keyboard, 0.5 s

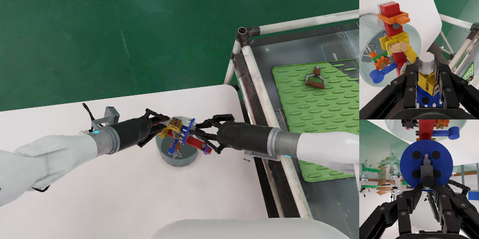R 50 787 310, -77 53 35, -42 -1 -91, 17. L -47 821 349, 53 69 50, 31 -70 64, 22. Camera 1037, 0 92 40, 100 0 0

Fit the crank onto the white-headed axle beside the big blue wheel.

R> f1 z12 L> x22
